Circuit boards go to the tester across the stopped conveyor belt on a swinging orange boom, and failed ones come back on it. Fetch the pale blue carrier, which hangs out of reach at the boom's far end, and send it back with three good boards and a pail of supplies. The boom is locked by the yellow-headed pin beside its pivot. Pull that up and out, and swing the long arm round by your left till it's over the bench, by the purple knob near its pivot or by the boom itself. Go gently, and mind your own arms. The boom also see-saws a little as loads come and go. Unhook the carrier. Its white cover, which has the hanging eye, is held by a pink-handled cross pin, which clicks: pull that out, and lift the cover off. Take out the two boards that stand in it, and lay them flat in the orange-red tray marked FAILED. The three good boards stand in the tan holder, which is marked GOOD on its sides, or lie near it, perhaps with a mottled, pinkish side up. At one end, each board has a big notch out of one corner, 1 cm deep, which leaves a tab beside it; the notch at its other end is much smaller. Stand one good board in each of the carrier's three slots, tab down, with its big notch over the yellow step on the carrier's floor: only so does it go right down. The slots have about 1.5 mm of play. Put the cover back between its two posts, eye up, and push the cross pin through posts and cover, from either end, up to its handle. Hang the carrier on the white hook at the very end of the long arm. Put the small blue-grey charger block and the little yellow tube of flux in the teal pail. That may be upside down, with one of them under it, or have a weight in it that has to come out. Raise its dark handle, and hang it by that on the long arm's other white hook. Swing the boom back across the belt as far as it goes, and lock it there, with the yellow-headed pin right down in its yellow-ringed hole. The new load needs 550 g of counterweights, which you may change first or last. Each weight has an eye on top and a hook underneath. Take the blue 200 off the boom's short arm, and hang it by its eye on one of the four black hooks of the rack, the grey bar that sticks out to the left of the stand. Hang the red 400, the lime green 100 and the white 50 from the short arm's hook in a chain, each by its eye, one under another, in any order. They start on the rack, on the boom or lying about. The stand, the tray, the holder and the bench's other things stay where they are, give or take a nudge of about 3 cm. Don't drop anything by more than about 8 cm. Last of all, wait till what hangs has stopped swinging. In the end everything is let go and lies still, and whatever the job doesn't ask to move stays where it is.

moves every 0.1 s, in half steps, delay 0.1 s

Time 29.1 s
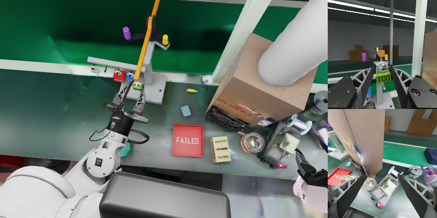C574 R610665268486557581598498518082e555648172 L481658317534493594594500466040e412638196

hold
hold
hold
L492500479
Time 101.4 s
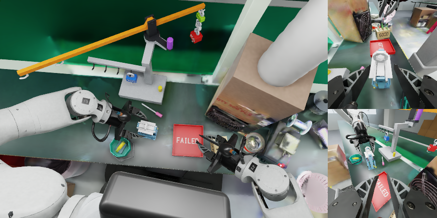C574 R530689277434553554563500577027e586628167 L486703288577561481476500403061e388613261

L493452505e485476482
L494466501
L496484499
L497494505
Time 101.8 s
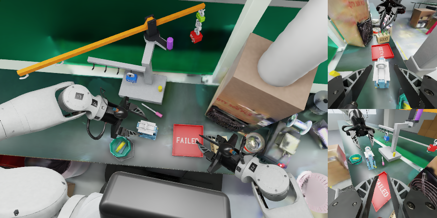C574 R530689277434553554563500577027e586628167 L485694288577561481476500403061e385608259

hold
hold
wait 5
L510508498500500502483
L522516496500500502483
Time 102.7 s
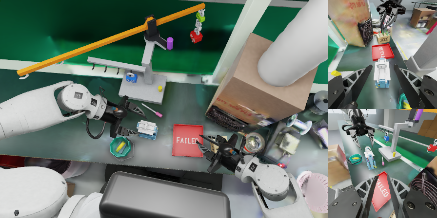C574 R530689277434553554563500577027e586628167 L484694289577562482477500403058e385608259

L520510497500500500460
L508504497498500498460
L502502498500500500468
L502502498500500500474
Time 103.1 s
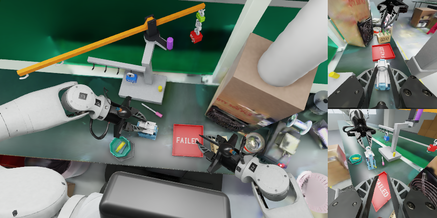C574 R530689277434553554563500577027e586628167 L487695289577562482477500403027e386609259

L500502498500500500474
L499502496500500500475
hold
hold
hold
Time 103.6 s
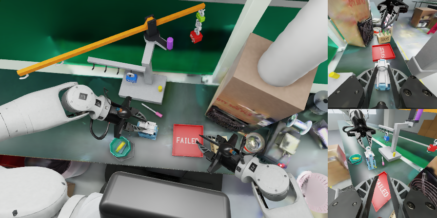C574 R530689277434553554563500577027e586628167 L487695289577562482477500403027e386609259

hold
L500486500
L500470500
L500450502
L499438506
L462430517
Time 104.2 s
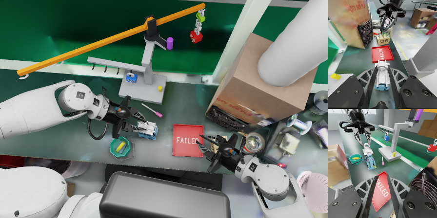C574 R530689277434553554563500577027e586628167 L487689288576562482477499403027e384605258

L425428527502496500490
L400486545502474502490
L395540552502458502490
L398584544498450502490
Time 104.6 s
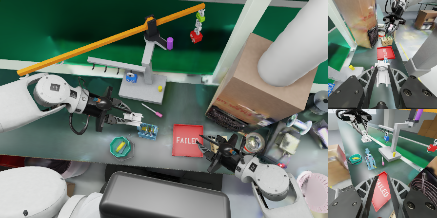C574 R530689277434553554563500577027e586628167 L475680293578561488484501401027e380595252

L408598542498448502490
L447606535496458501490
L486606535496466501490
L529584526498482498490
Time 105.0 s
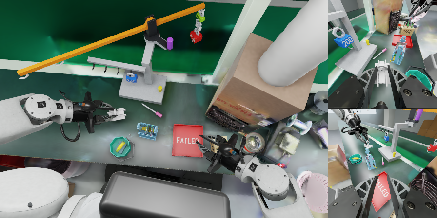C574 R530689277434553554563500577027e586628167 L457702304576562518522501402027e381598251

L549566514
L538552510e521564506
L519546503e518552499
L504538499
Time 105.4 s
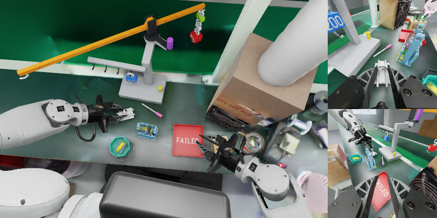C574 R530689277434553554563500577027e586628167 L463715307575562521527500404027e385611255

L504526499
L505510503502500498516
L504502501502500498516
L502498502500500500513
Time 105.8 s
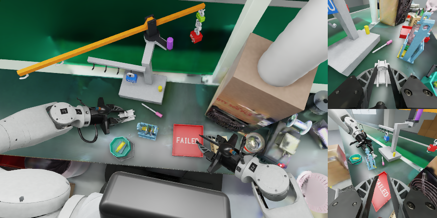C574 R530689277434553554563500577027e586628167 L463720307576562521527500404028e386615255

L503498504
L503496504
L503496504
L503498504
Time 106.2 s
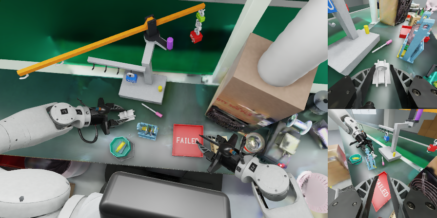C574 R530689277434553554563500577027e586628167 L463720306575562521527500404041e386615255

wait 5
L491480497
L483460495
L470438469520500511476
L467426439538500520476
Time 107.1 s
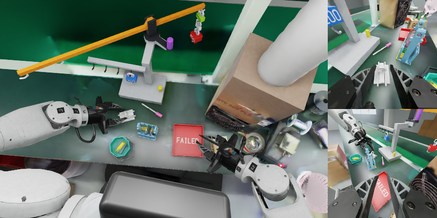C574 R530689277434553554563500577027e586628167 L462714306575562524527504404037e384610253

L475452399546504533486
L489482423531504525500
L500488407537504528500
L491498398559504549500
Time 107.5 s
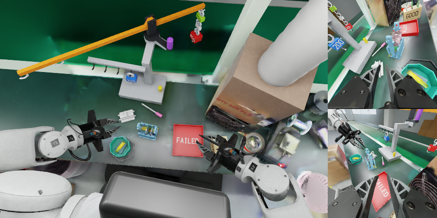C574 R530689277434553554563500577027e586628167 L459705294565565539523532408018e379595248

L502506358558506555500
L506516359550504554500
L509528363542504556500
L510540381533502551500
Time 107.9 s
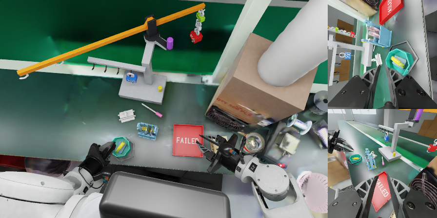C574 R530689277434553554563500577027e586628167 L454706272535560572492578438018e381607242

L511546397524500543500e543606405
L506538428515500530500e529544351
L499530445508498521500
L483520460500494514500e516488390
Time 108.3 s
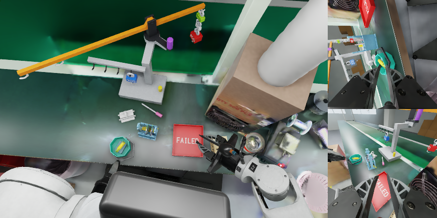C574 R530689277434553554563500577027e586628167 L458712258522552582469584455018e388624224

L482514467495494507500
L496504489
hold
hold
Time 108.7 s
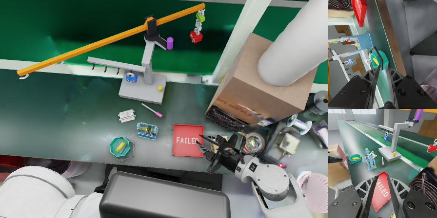C574 R530689277434553554563500577027e586628167 L456714254517554582466582454018e389623213

hold
L501510518
L502520538
L506522546
L509520543
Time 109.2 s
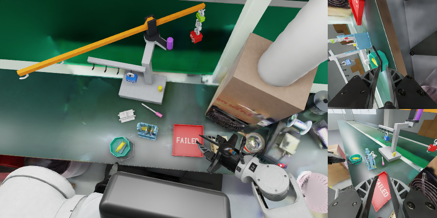C574 R530689277434553554563500577027e586628167 L456717257517555582466581453018e390625214

L506512525502502498483e507506491
L504502510502502498483e504498485
L495502497498500502494
L499502496498500500495
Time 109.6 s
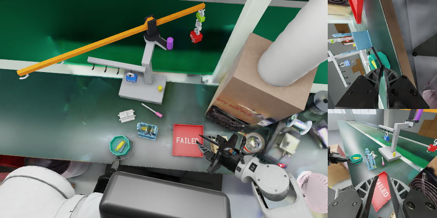C574 R530689277434553554563500577027e586628167 L457719263518553583466582454007e391626214

L500502498500500500495
hold
hold
hold
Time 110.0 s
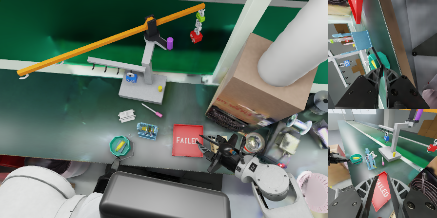C574 R530689277434553554563500577027e586628167 L457719262518553583466582454006e390626214

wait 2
L500496498492500489495
L500494498484500478495
L496488501474500466495
L494484501466500457495
L489482504464502453495
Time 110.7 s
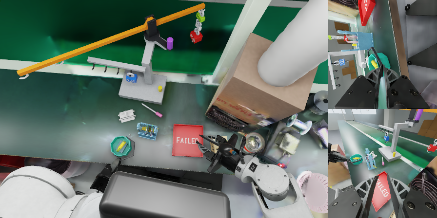C574 R530689277434553554563500577027e586628167 L458718262530560574484580442007e386619219

L487484504464502453495
L483484507466502455495e477438557
L483484509466502455495
L482488511466502455495
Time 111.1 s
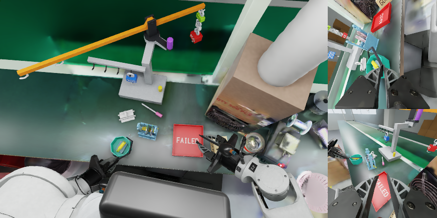C574 R530689277434553554563500577027e586628167 L457715262551563558508564424007e380607229

L482490513466502455495
L481492518466502455495
L481494519466500453495
L479496522468498453495
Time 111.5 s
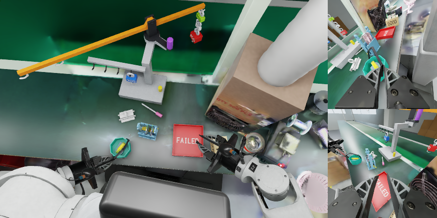C574 R530689277434553554563500577027e586628167 L455712262576552538526529408007e379603236

L482498523468498453495
L487474520478498469495
L493450519491498485495
L499446506497502492495
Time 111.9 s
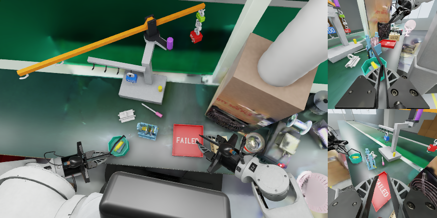C574 R530689277434553554563500577027e586628167 L452710265588537531532503405007e380609235

L498460498
L500478498
L501492496
hold
